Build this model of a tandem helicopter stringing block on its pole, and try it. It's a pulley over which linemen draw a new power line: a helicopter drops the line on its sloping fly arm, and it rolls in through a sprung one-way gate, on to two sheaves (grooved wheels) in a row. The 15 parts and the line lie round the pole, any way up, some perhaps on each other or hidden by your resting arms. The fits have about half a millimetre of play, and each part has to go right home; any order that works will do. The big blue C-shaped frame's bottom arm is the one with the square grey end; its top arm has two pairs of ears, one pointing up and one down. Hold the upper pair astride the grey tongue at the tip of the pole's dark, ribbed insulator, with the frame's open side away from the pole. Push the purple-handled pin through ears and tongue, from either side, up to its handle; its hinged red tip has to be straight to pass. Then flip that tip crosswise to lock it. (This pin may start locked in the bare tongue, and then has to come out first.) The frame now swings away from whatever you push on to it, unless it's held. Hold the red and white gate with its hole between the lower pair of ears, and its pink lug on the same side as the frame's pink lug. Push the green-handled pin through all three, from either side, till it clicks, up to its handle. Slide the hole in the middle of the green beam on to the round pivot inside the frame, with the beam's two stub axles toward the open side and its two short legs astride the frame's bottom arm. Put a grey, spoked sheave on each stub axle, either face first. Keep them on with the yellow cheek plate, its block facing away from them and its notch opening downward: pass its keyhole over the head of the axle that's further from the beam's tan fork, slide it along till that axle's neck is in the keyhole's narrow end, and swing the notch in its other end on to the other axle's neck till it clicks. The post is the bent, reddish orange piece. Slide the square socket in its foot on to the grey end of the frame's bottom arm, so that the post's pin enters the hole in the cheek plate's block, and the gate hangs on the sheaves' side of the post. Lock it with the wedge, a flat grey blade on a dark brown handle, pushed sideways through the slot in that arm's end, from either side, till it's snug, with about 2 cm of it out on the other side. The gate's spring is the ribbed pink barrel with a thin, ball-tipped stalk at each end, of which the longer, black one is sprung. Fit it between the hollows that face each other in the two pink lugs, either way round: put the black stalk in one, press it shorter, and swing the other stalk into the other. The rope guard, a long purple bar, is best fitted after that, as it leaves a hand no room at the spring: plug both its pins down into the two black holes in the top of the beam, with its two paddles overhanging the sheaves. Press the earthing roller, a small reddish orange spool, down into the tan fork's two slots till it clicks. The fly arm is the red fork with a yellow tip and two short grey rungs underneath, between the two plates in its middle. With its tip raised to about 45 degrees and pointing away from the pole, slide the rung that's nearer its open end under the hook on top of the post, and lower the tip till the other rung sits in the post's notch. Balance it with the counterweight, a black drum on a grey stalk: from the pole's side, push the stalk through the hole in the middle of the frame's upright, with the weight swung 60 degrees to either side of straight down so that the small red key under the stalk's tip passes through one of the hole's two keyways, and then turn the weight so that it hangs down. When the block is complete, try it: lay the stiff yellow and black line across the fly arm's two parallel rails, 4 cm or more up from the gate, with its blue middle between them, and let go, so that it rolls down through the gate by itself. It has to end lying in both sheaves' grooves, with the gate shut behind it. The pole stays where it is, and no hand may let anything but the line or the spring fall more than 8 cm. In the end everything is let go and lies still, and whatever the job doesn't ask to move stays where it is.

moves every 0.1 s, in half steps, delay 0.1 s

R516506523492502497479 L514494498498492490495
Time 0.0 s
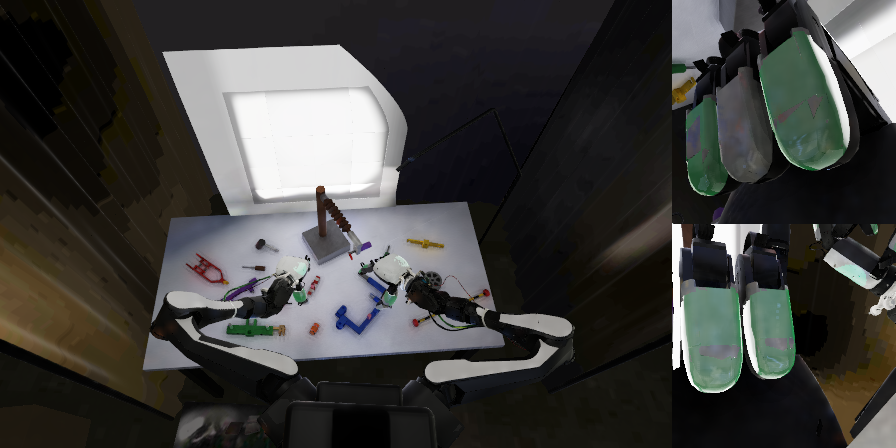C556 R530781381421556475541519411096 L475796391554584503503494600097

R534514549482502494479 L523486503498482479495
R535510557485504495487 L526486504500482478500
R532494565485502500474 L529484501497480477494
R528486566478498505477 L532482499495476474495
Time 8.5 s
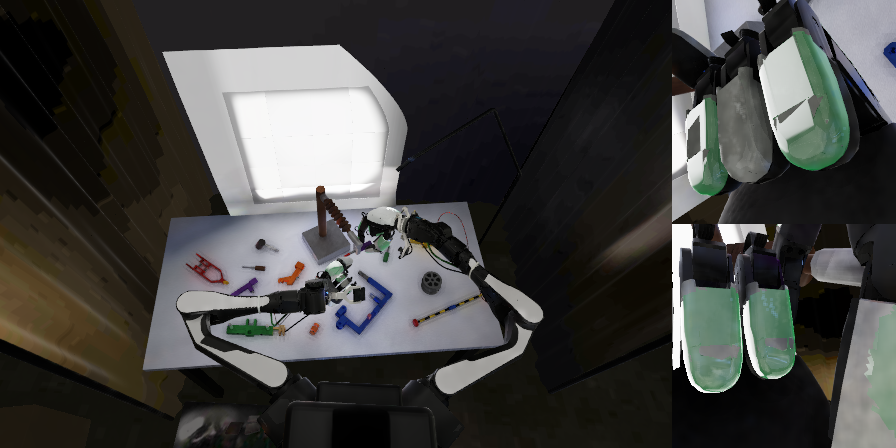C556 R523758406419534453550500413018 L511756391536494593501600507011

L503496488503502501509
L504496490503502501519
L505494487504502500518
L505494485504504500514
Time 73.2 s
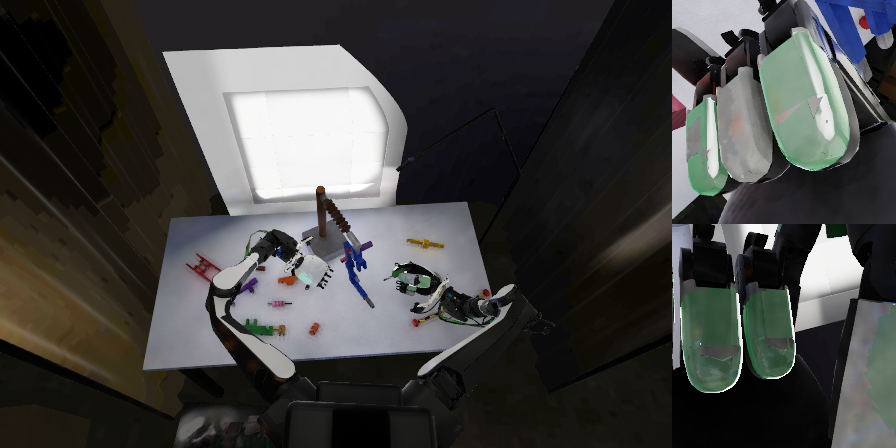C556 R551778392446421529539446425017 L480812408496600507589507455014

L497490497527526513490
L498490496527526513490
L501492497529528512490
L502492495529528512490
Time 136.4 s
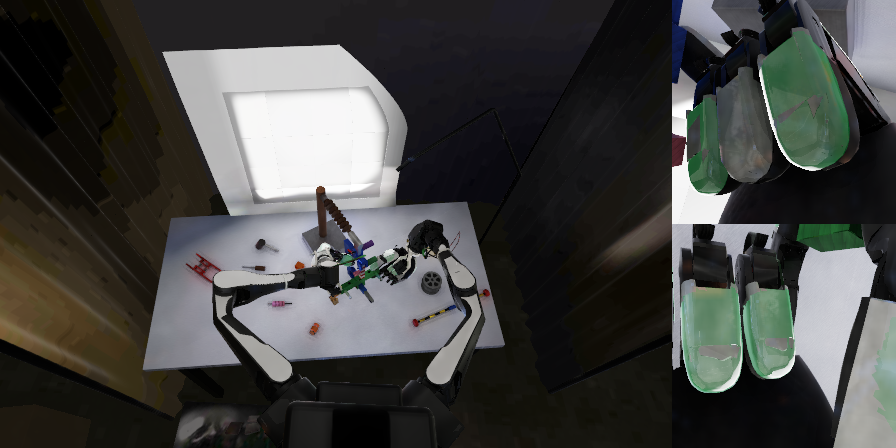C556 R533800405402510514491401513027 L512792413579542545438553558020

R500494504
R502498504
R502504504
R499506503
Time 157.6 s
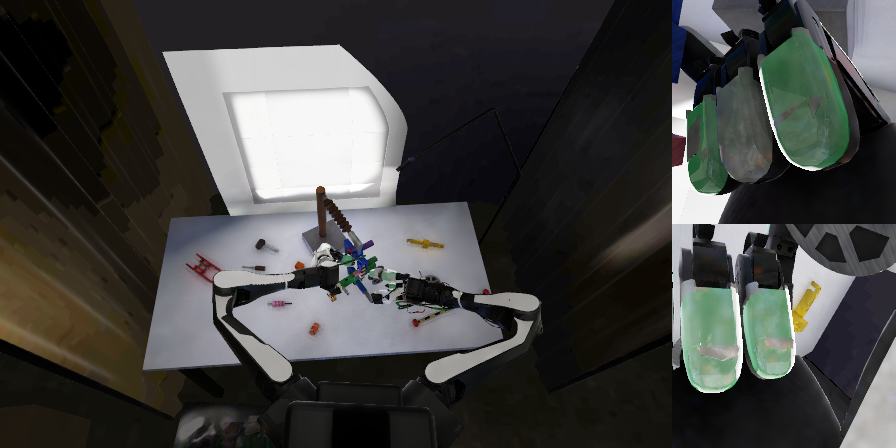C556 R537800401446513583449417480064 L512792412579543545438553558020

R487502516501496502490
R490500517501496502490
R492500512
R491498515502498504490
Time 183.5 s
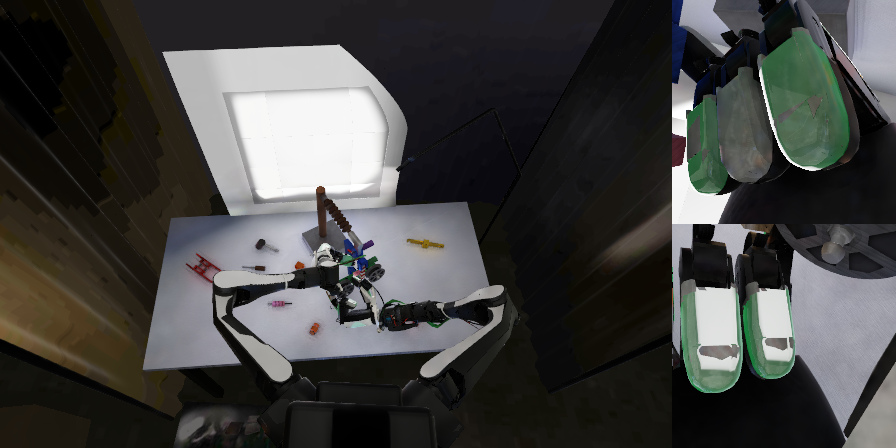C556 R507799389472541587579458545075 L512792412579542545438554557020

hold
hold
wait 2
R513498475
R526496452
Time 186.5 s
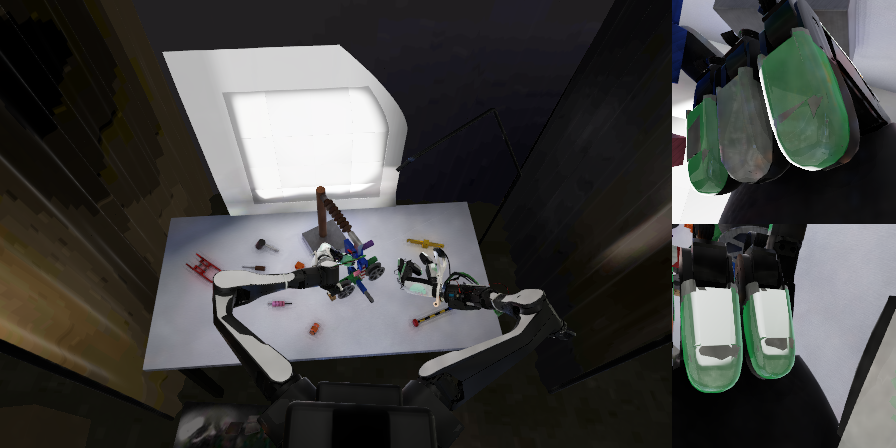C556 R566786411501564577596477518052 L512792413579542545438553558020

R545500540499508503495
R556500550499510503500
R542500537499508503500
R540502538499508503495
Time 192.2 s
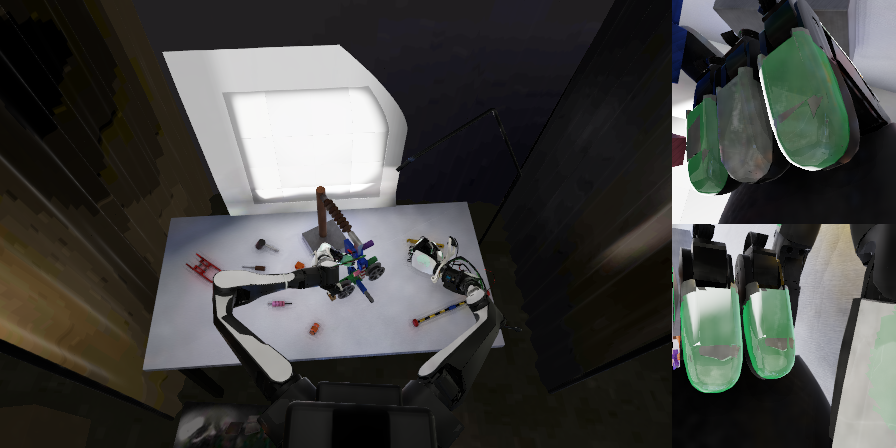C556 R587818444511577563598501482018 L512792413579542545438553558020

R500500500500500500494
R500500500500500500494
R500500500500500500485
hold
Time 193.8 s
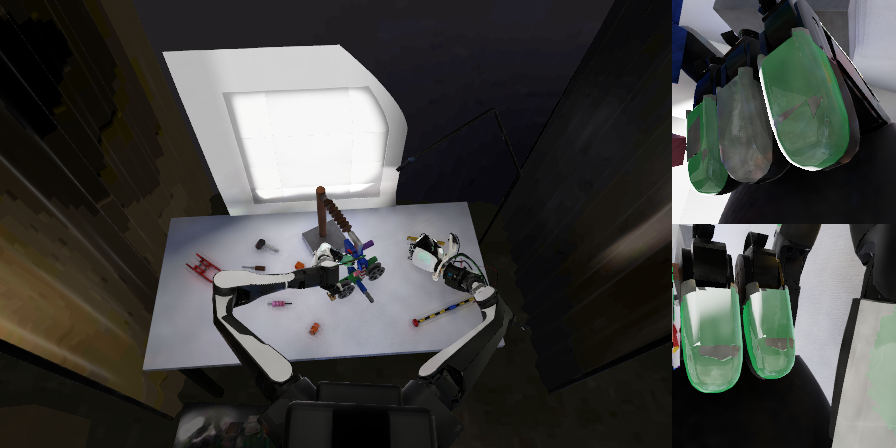C556 R587812444510578562598501483018 L512792413579542545438553558020

R503496501
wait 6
L498498505503500503490
L495494509509500505490
L492492512512500508490
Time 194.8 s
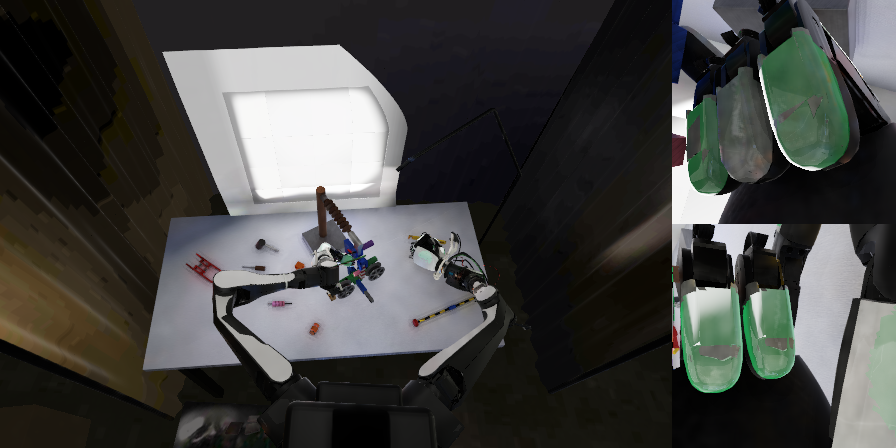C556 R587811444511577562598501482018 L512792413578542545438552559020

L492494512514500507490
L495494509510500504490
L499498503
hold
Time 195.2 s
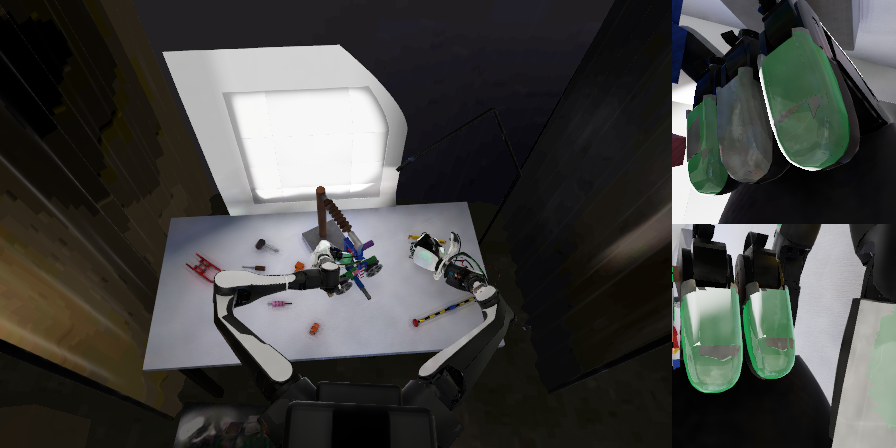C556 R587811444511577562598501482018 L511791415577542548436546562020

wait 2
R498478496
R497454493501498502490
R484434468498484512490
R476422447494474518490
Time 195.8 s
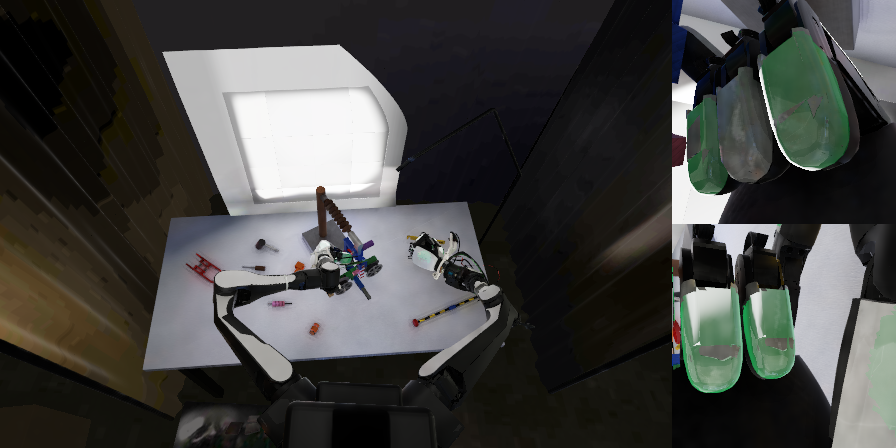C556 R585808442508578562599502485018 L511791415577542548436545562020

R478432438495472513490
R483442440498476510490
R485454439497478508490
R494472459497488503490
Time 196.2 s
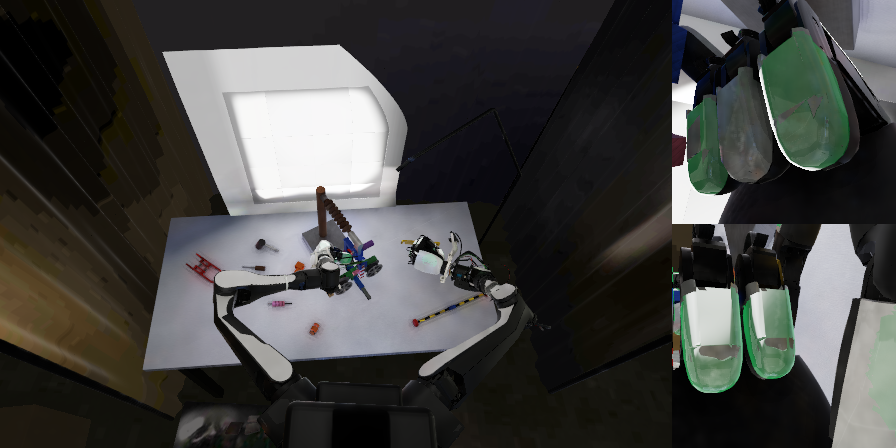C556 R578797431489580559599512503018 L511791415577542548436545562020

R491478458496488502490
R482480447496482502490
R472476434497478503490
R486482456496488502490
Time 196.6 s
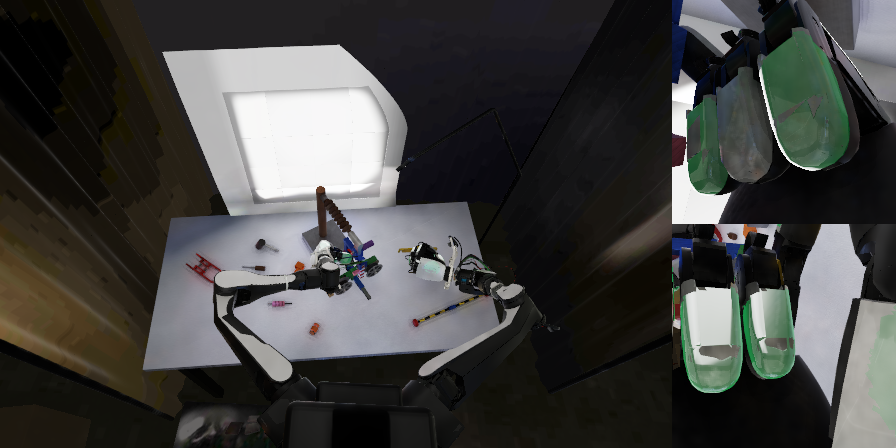C556 R574793421480581555598514514018 L511791415577542548436545562020

R484488457498488501490
R476490447500484500490
R465492432498480501490
R476494454496488502490
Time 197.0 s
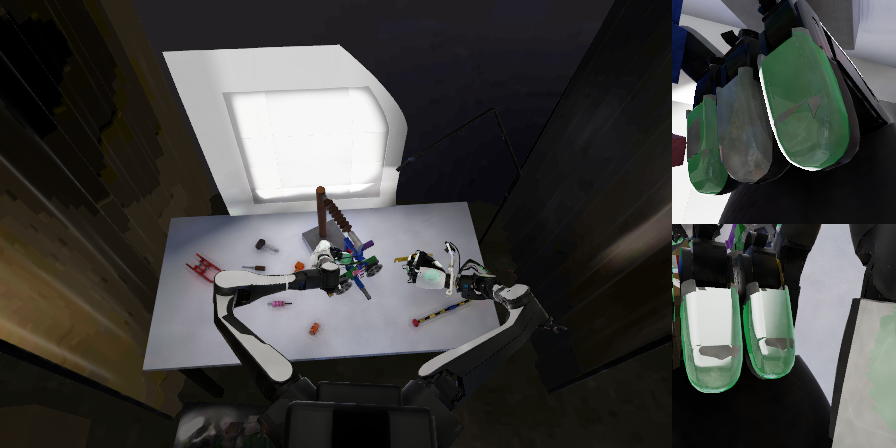C556 R569791412474581553596515524018 L511791415577542548436545562020

R474498459498488501490
R464502455500486500490
R450506443500482500490
R467506462498490501490
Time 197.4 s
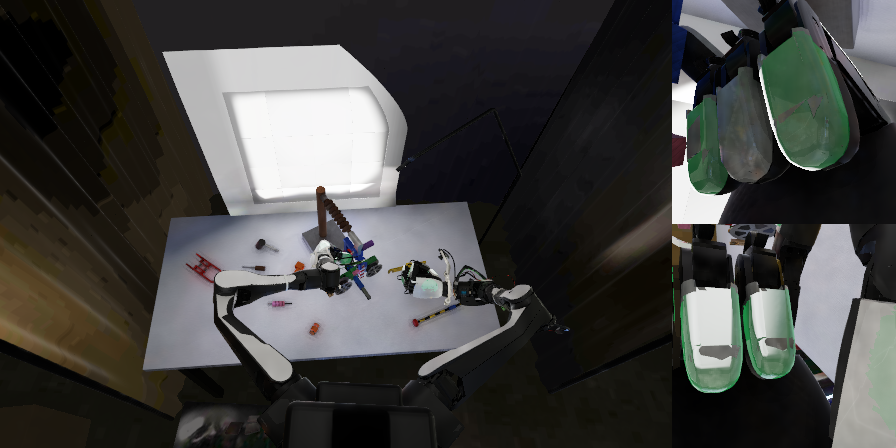C556 R562791403469581550593515534018 L511791415577542549436545562020

R461508469498492501490
R450510469503490501490
R434512461503486501490
R449508472499490503490
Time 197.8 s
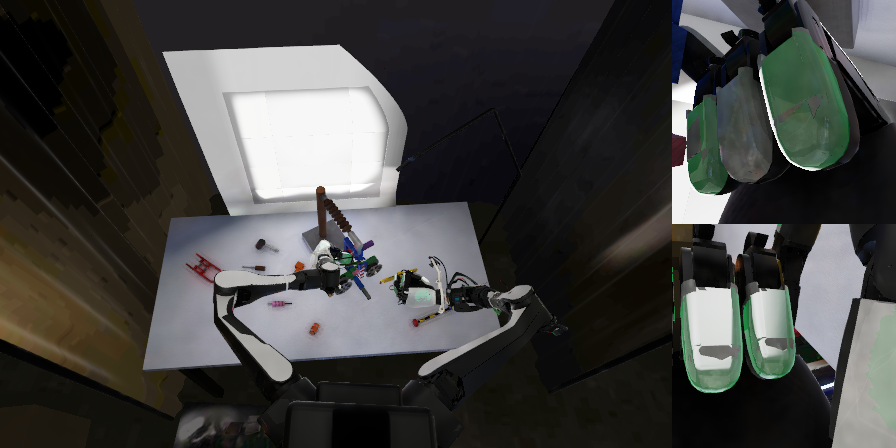C556 R555793396467581548591513540018 L511791415577542549436545562020

R445506482502492504490
R434506487503492503490
R426508484503492503490
R440504486502492504490
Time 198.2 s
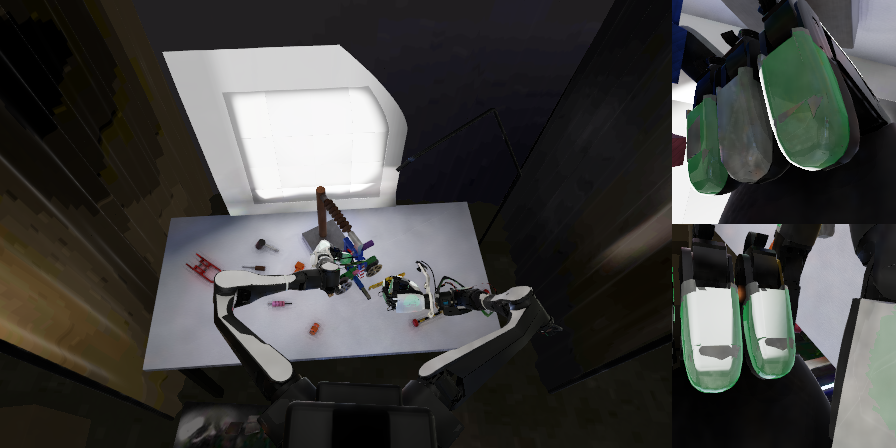C556 R545795393464580548588512545018 L511791415577542549436545562020

R449500491502494504490
R454498498
R456498499501498502490
R460498497501496502490
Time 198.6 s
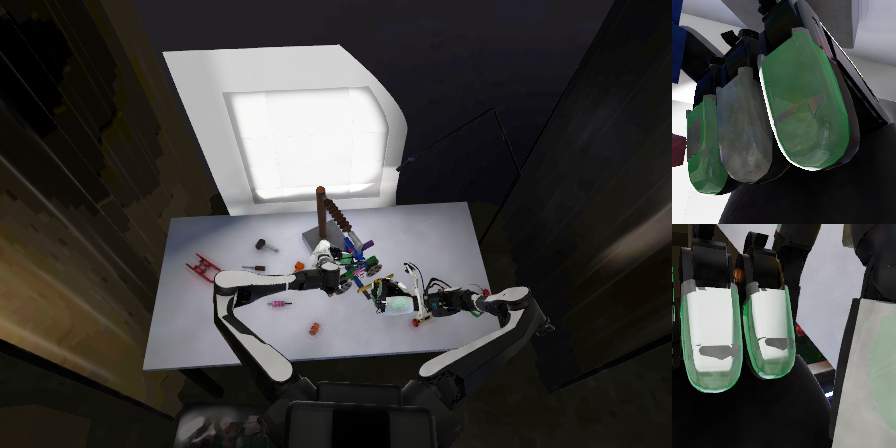C556 R536795391462579548587512548018 L511791415577542549436545562020

R469498498
R474498500503498501490
R478498499
R480500498
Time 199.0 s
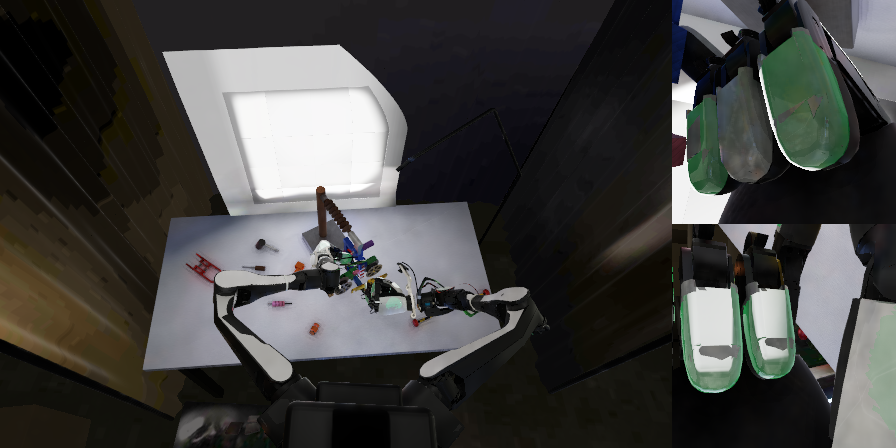C556 R531795391462579548586511549018 L511791415577542549436545562020

R479500496501498502490
R480500498
R484500498
R490500498
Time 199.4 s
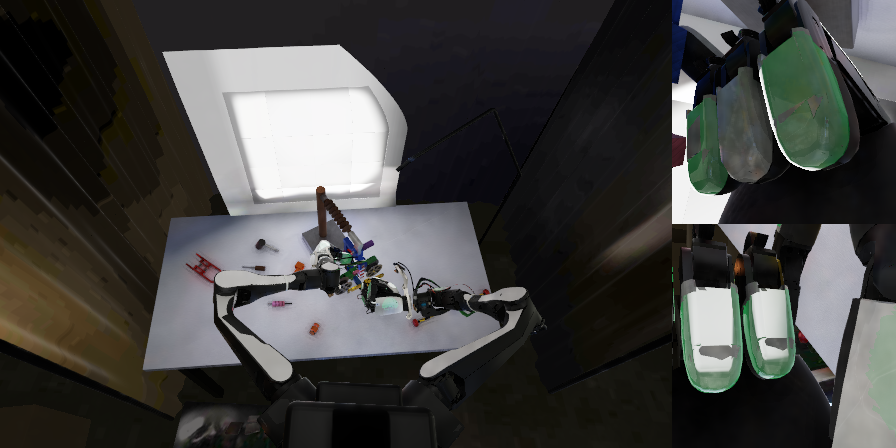C556 R528795391461578549586511550018 L511791415577542549436545562020

R495500498
hold
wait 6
R500500506500498500490
R501500513
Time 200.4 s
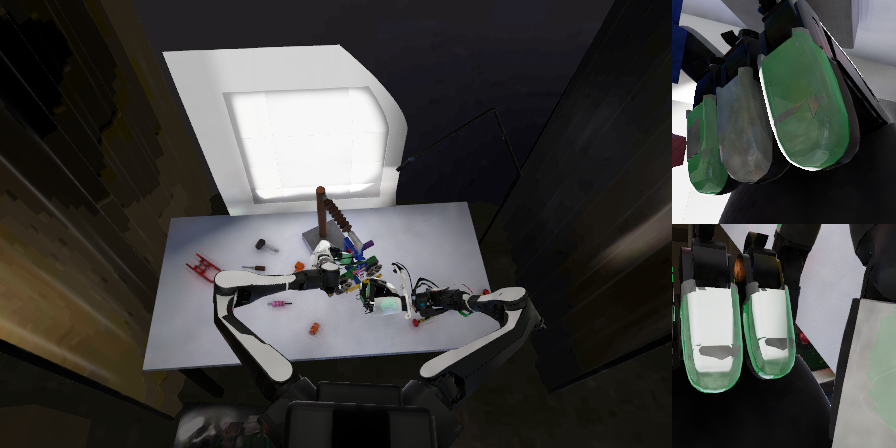C556 R527795391461578548585512551018 L511791415577542549436545562020

R503500518502498499490
R502500514
R501498508
hold
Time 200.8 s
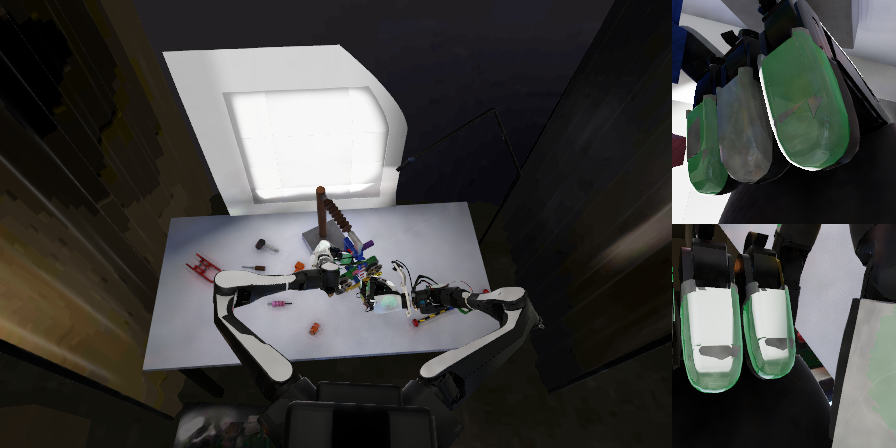C556 R527795393461578548585511552018 L511791415577542549436545562020

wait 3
R499500503
R499500503
R498500505
R496500506
R496502506
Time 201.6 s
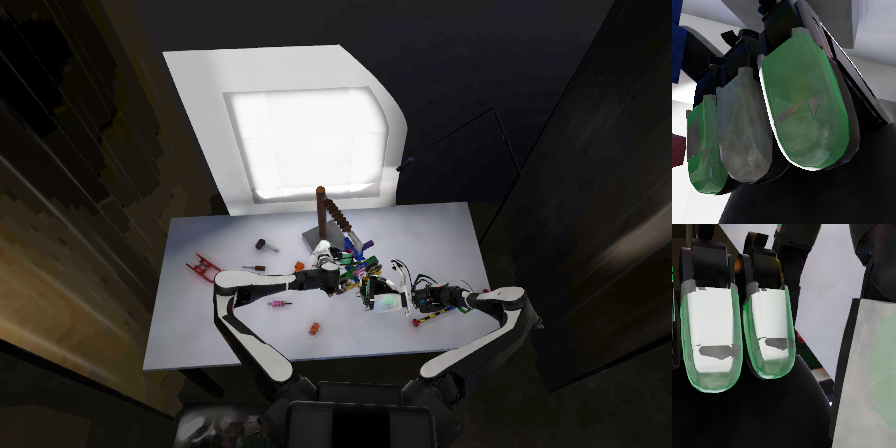C556 R527795394461578548585511552018 L511791415577542549436545562019

R499504503
R498502501
R497498499
R498494501
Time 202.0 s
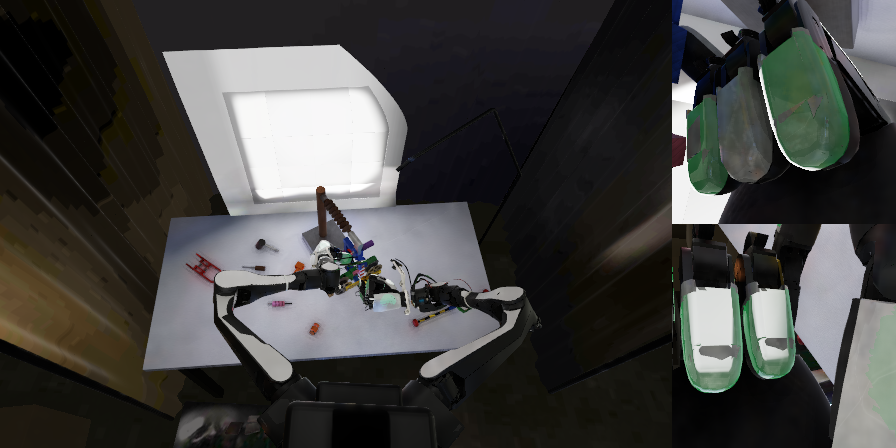C556 R527795394460578548585511552018 L511791415577542549436545562019

R501492502
R502494504
R505496507
R504500505
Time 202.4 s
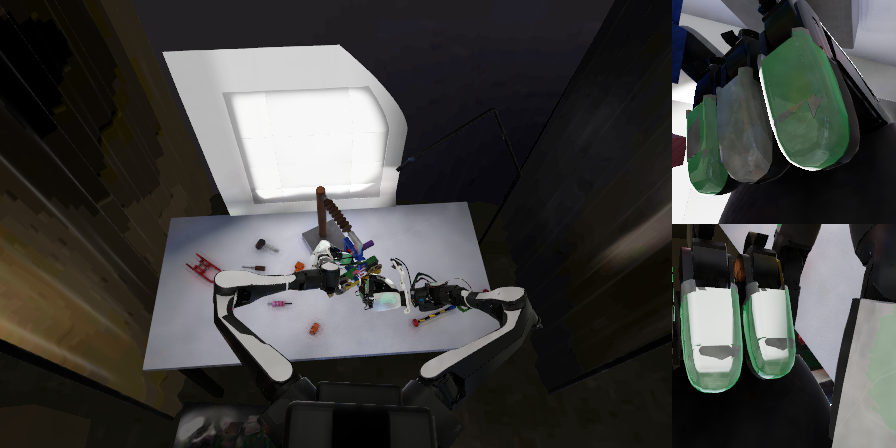C556 R527794394460579548585511552018 L511791415577542549436545562019

R503504503
R501506502
R501508502
R496504502
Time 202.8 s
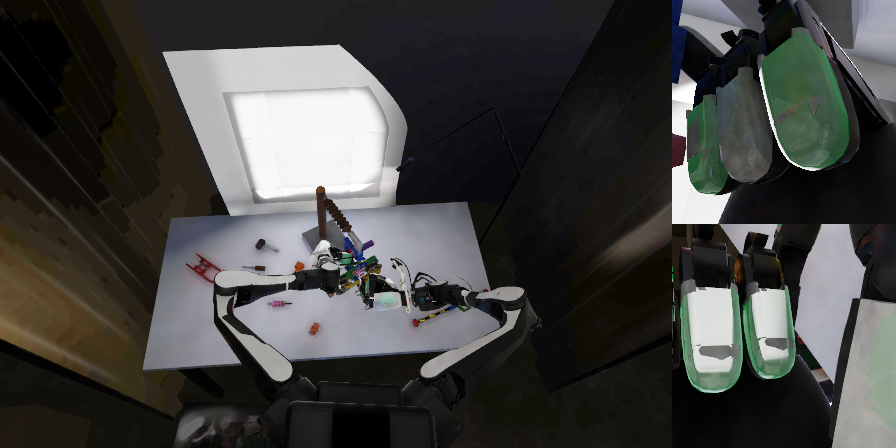C556 R527795395460578548585511552018 L511791415577542549436545562019

R492500501
R492500501
R496500502
hold
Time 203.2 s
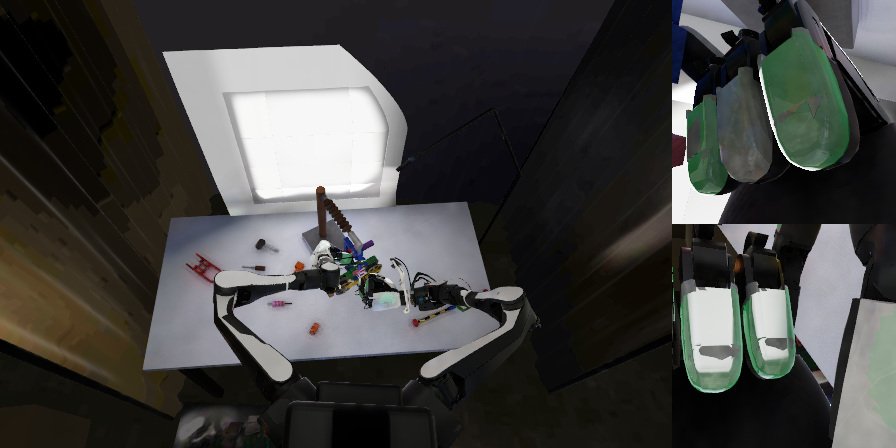C556 R526795395460578548585511552018 L511791415577542549436545562019

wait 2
R498500505
R496500510
R495500513
R495500515
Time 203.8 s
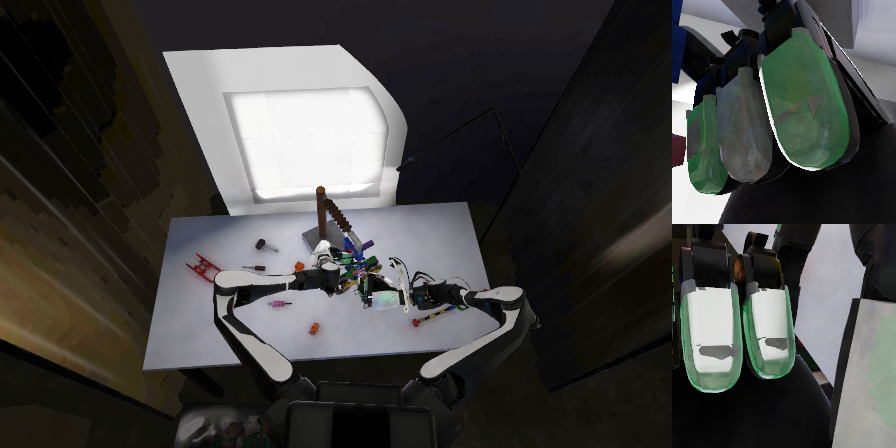C556 R526795396460578548585511552018 L511791415577542549436545562019

R494500507
R493498499
R494498496
R498500494
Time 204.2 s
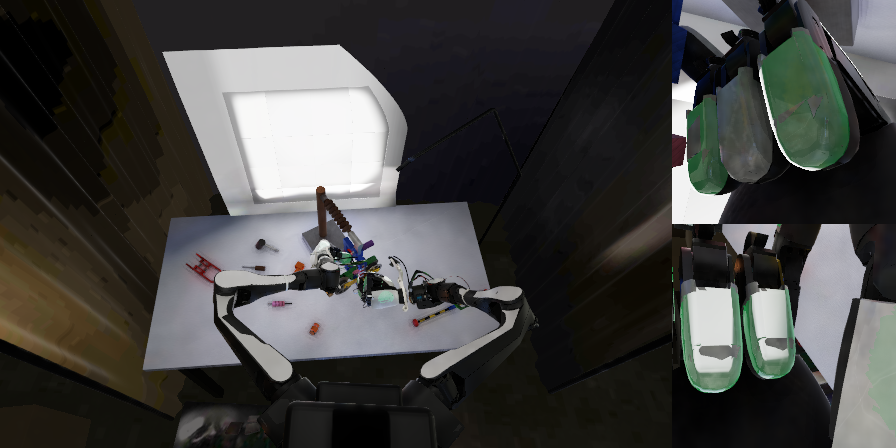C556 R525795396461579548585511552018 L511791415576542549436544563019

R497498493
R498498490
R497498488
R497498488
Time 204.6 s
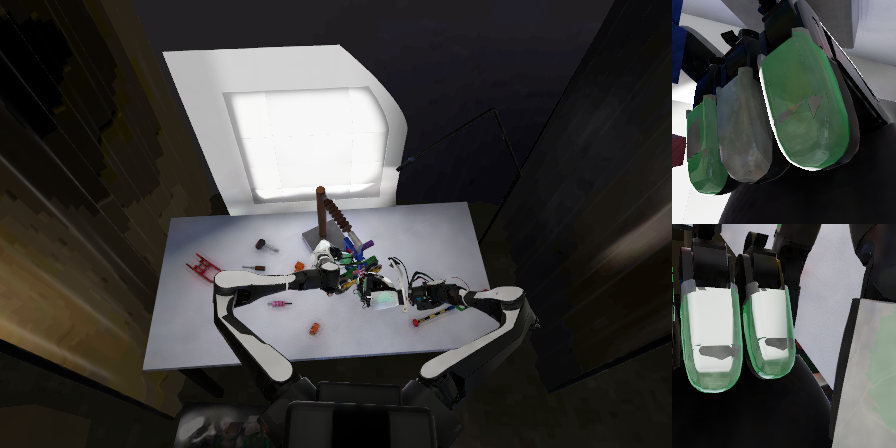C556 R525795396461578549585510551018 L511791415577542549436545562019

R498500490
R500500494
R496500500
R493500505
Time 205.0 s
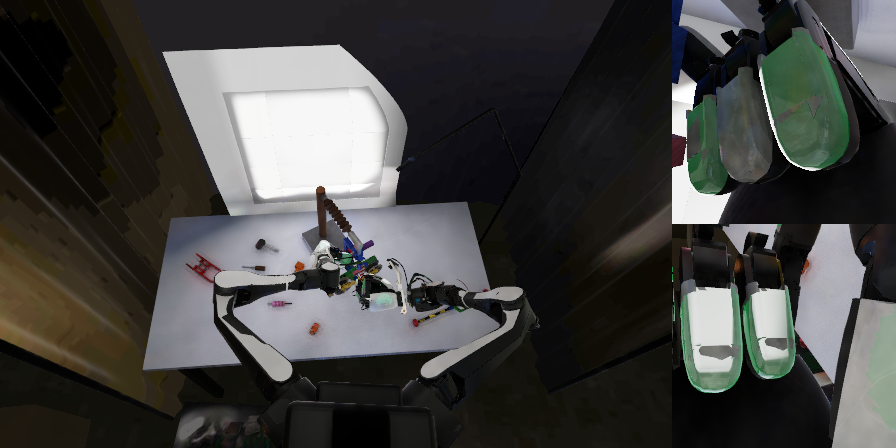C556 R524794394460578548585511552018 L511791415577542549436545562019

R495500504
R499502503
hold
hold
